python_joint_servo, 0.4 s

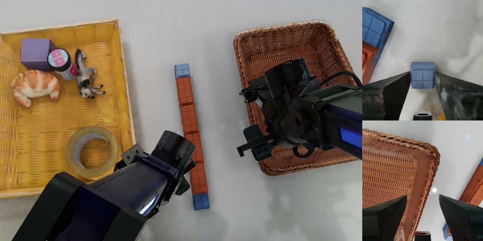R joints 3 111 51 -22 0 -4, 312 -226 123, 11 1 -99, -15 99 -1, 47. L joints -45 143 73 -19 1 -65, 267 4 18, -2 -1 -100, -39 92 0, 31. Camera 210 -22 802, 25 -6 -97, -24 -97 0
right.servo_j([0.047, 1.944, 0.888, -0.388, 0.006, -0.071])
right.gripper.move(0.047)
left.servo_j([-0.780, 2.495, 1.268, -0.330, 0.012, -1.135])
left.gripper.move(0.031)

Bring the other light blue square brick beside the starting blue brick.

left.servo_j([-0.787, 2.496, 1.270, -0.331, 0.000, -1.140])
left.gripper.move(0.047)
